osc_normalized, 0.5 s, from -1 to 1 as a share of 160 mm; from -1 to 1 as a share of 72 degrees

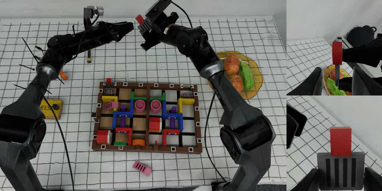R 506 -48 297, 70 44 -56, 66 -71 26, 43. L 499 19 313, 46 -88 -11, -68 -43 60, 29. Camera 0 -2 866, 42 -3 -91, -4 -100 2

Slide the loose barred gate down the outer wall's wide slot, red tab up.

[0.004, -0.001, 0.013, 0.005, -0.002, -0.003, 1.00, 0.079, -0.208, -0.026, -0.014, -0.007, -0.005, 0.43]
